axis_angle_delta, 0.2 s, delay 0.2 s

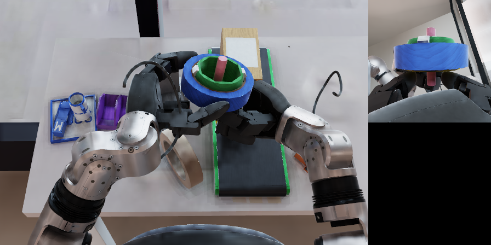R 314 -23 198, -22 86 45, 91 35 -23, 36, tips -12 54 128, -13 99 125, -47 34 57. L 325 -11 242, 41 -87 27, 91 36 -23, 91, tips 35 24 119, 36 130 126, 51 33 44. Camera -14 10 694, 51 1 -86, 3 -100 0

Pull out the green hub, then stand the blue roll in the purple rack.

right position: 0.0 0.0 0.0; rotation: 0.03 -0.76 0.64 0.6; gripper: 0.0; thumb: 0.2 1.5 -0.4; index: 0.3 -1.1 -0.3
left position: 0.0 -0.1 0.0; rotation: -0.15 0.57 -0.81 0.1; gripper: 4.9; thumb: 0.0 0.0 0.0; index: 0.0 0.0 0.0
